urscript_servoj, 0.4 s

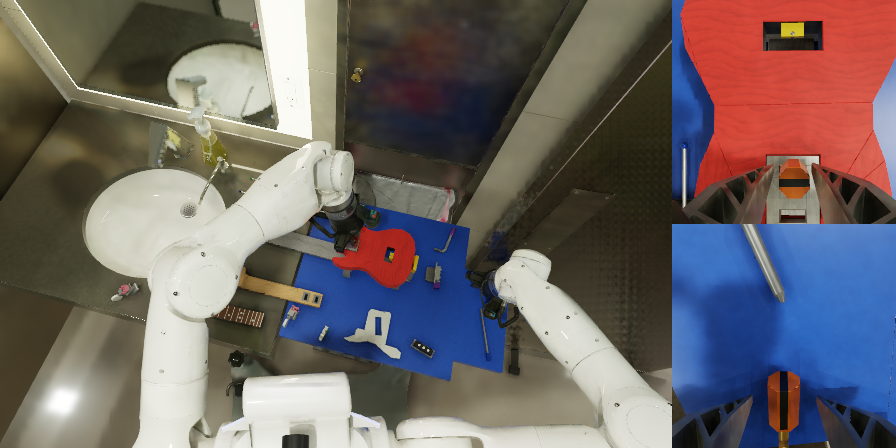R joints -93 16 73 -109 -32 -35 45, 371 -453 21, 24 -11 -97, 41 91 0, 33. L joints -28 -95 41 -55 -71 19 -69, 473 -108 120, -7 -25 -96, -95 30 -1, 25. Camera 40 -39 1083, 44 -2 -90, -2 -100 1
servoj([-1.6257, 0.2807, 1.2694, -1.9086, -0.5647, -0.6100, 0.7798]) # right
rq_move(158) # right
servoj([-0.4818, -1.6517, 0.7238, -0.9582, -1.2383, 0.3344, -1.2000]) # left
rq_move(180) # left

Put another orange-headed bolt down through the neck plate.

servoj([-1.6201, 0.2823, 1.2607, -1.9101, -0.5650, -0.6083, 0.7790]) # right
rq_move(255) # right
rq_move(179) # left
